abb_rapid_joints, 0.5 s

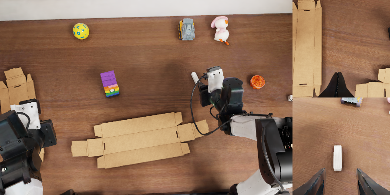R joints 3 102 33 35 -11 -9, 416 -198 53, 80 24 -55, 29 -96 1, 40. L joints 23 49 43 -45 7 9, 237 326 184, 62 14 -77, 21 -98 -1, 0. Camera 33 30 896, 37 -1 -93, -3 -100 0
T_ROB_R: MoveAbsJ [3.0,102.0,33.0,35.3,-11.2,-8.9], vmax, fine, tool0;
T_ROB_R: g_MoveTo 40.2;
T_ROB_L: MoveAbsJ [22.6,48.8,42.6,-44.8,6.8,9.2], vmax, fine, tool0;
T_ROB_L: g_MoveTo 0.0;

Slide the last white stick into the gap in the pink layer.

T_ROB_R: MoveAbsJ [3.2,102.4,33.5,35.5,-12.0,-9.1], vmax, fine, tool0;
T_ROB_R: g_MoveTo 40.5;
T_ROB_L: MoveAbsJ [22.6,47.8,42.6,-44.8,7.1,9.2], vmax, fine, tool0;
